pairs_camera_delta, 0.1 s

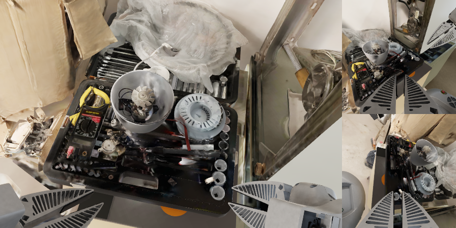R 122 149 506, -46 3 89, 26 -95 17, 19. L -128 139 446, 51 -6 86, 66 67 -35, 19. Camera 628, 11 -55 -83

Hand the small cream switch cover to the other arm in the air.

R: position x=-5 y=-21 z=+21 rotation rx=-1.5 ry=+1.9 rz=-9.6 grip=-1 | L: position x=+9 y=-9 z=+10 rotation rx=-1.7 ry=+1.8 rz=+8.9 grip=+1
